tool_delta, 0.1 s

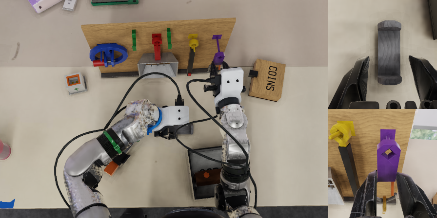R 134 782 353, -13 21 97, 99 2 13, 22. L 32 925 230, 53 85 1, 0 0 -100, 46. Camera 959, 0 96 29, 100 0 0

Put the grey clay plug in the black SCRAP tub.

R498501501500500499478 L498501519499499501501
